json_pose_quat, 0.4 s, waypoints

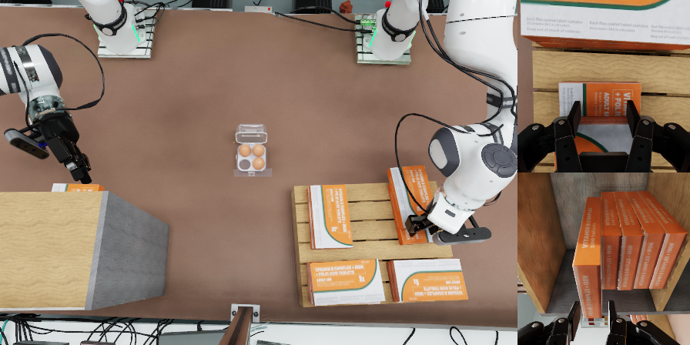R 664 -387 333, 83 56 -1, -1 0 -100, 34. L 746 499 149, 27 1 -96, 10 -99 1, 57. Camera 876 35 1040, -32 0 -95, -2 100 0
{"right": {"position": [0.664, -0.387, 0.333], "rotation": [0.623, -0.625, 0.338, -0.328], "gripper": 0.034}, "left": {"position": [0.746, 0.499, 0.149], "rotation": [0.000, 0.989, 0.052, 0.135], "gripper": 0.057}}

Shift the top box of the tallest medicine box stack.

{"right": {"position": [0.658, -0.390, 0.339], "rotation": [0.620, -0.618, 0.344, -0.339]}, "left": {"position": [0.733, 0.502, 0.146], "rotation": [-0.004, 0.991, 0.045, 0.126]}}
